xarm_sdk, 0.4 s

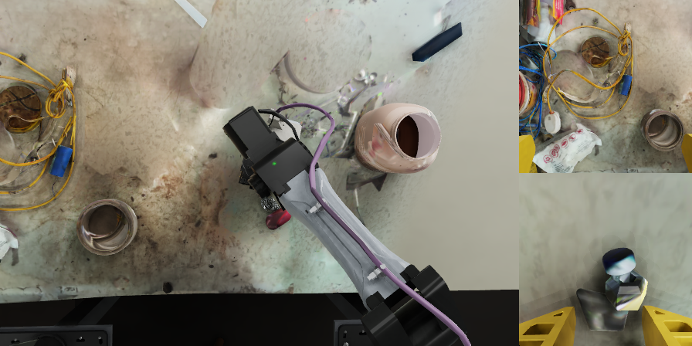R 315 -75 15, -1 0 -100, -26 -97 0, 39. L 282 347 308, 48 -2 -88, -3 -100 1, 93. Camera 299 6 860, 2 -8 -100, 0 -100 8
right.set_servo_cartesian([314.5, -74.8, 15.4, 179.8, 0.5, -15.2])
right.set_gripper_position(358)
left.set_servo_cartesian([282.1, 347.5, 307.7, 179.2, -28.6, -1.1])
left.set_gripper_position(850)

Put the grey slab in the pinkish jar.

right.set_servo_cartesian([315.6, -74.0, 14.2, 180.0, 0.3, -14.9])
right.set_gripper_position(368)
left.set_servo_cartesian([282.1, 347.4, 307.8, 179.2, -28.7, -1.1])
